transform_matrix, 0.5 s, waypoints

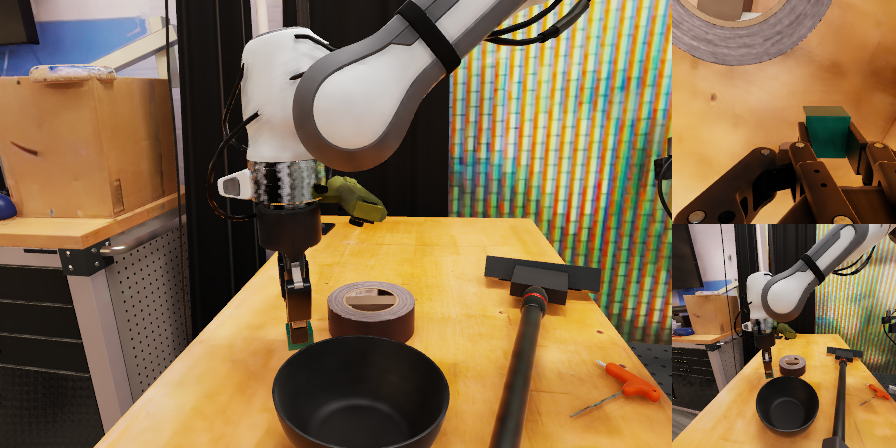R 618 93 52, -1 1 -100, -45 89 1, 30. Camera 431 545 335, 26 -92 -29, -96 -26 -4
matrix: -0.894 -0.448 -0.010 0.618 -0.448 0.894 0.010 0.093 0.004 0.013 -1.000 0.052; gripper: 0.030

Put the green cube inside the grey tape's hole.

matrix: -0.893 -0.451 -0.006 0.559 -0.451 0.893 0.007 0.009 0.002 0.008 -1.000 0.099; gripper: 0.000
